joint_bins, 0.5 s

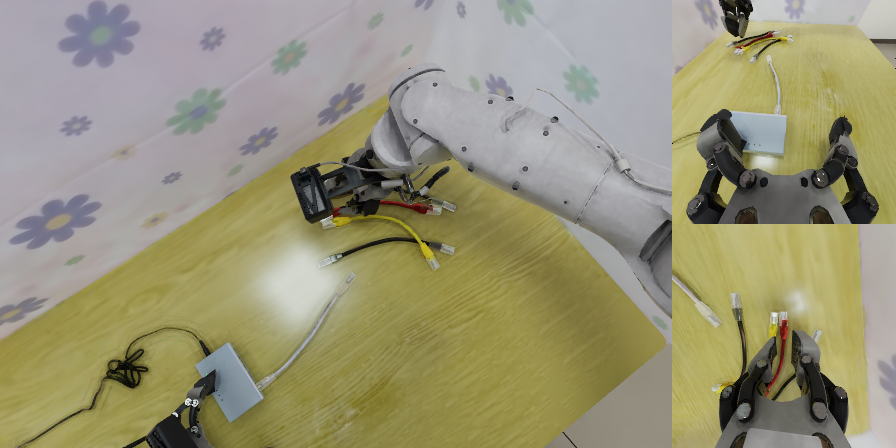R joints -22 -55 18 -50 -43 -53 37, 541 -224 43, 14 43 -89, 95 -31 0, 20. L joints 38 -56 -2 -55 70 -40 48, 386 72 50, 4 -97 -23, -100 -4 2, 120. Camera 364 -76 758, 21 -16 -96, -63 -78 -1

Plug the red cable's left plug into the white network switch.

129 123 115 142 121 131 108 41 128 128 128 129 128 128 128 255
